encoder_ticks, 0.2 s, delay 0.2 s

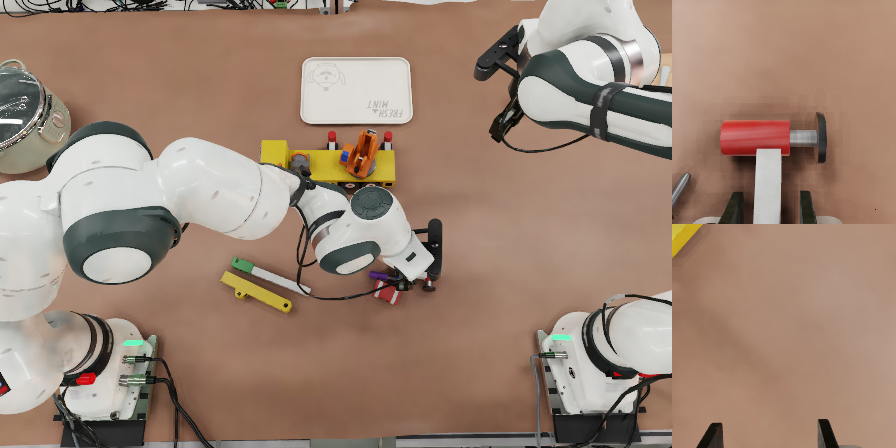R joints 15 -16 11 -139 3 123 -21, 401 -328 260, 0 0 -100, 69 -72 0, 57. L joints -55 42 -20 -108 1 163 27, 162 -154 18, -13 -32 -94, -99 12 10, 36. Camera -86 10 1033, 35 1 -94, -1 -100 -1
2215,1862,2171,472,2085,3444,1815,57,1422,2532,1818,820,2058,3904,2353,36

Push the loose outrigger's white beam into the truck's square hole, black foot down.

2215,1862,2171,472,2085,3444,1815,57,1422,2530,1818,818,2059,3905,2352,0
